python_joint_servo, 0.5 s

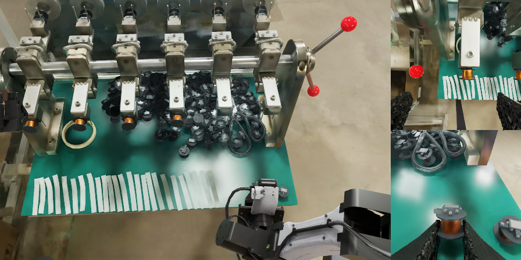R joints 71 89 16 4 61 64, 206 -172 16, 88 -13 -45, -12 -99 5, 26. L joints 12 78 98 -84 7 10, 276 351 296, 45 -2 -89, 1 -100 2, 94. Camera -76 4 841, 49 -3 -87, -5 -100 1
right.servo_j([1.242, 1.554, 0.276, 0.067, 1.062, 1.117])
right.gripper.move(0.026)
left.servo_j([0.210, 1.353, 1.714, -1.471, 0.119, 0.167])
left.gripper.move(0.094)

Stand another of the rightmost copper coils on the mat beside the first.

right.servo_j([1.241, 1.651, 0.232, 0.249, 1.128, 1.125])
right.gripper.move(0.047)
